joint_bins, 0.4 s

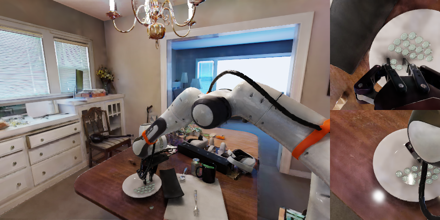R joints 0 59 -8 -78 9 137 -1, 719 -75 26, 0 0 -100, 17 98 0, 38. Camera 123 515 621, 61 -77 -20, -78 -62 0

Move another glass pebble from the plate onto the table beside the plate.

128 126 128 126 128 128 129 1
